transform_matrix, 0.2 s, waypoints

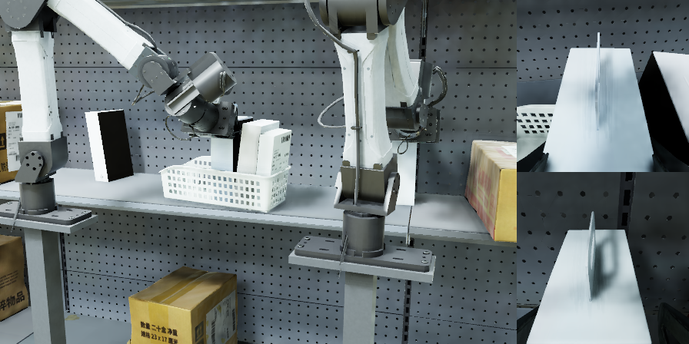R 375 -332 161, 97 11 -23, 11 -99 1, 71. L 231 19 162, 93 -6 -37, -6 -100 0, 48. Camera -785 -437 305, 92 35 -21, 35 -94 0
right matrix: 0.226 0.114 0.967 0.375 0.037 -0.993 0.108 -0.332 0.973 0.012 -0.229 0.161; gripper: 0.071
left matrix: 0.373 -0.064 0.926 0.231 -0.025 -0.998 -0.058 0.019 0.927 -0.002 -0.374 0.162; gripper: 0.048

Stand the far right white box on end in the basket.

right gripper: 0.072
left matrix: 0.373 -0.062 0.926 0.229 -0.026 -0.998 -0.056 0.021 0.928 -0.003 -0.374 0.157; gripper: 0.042
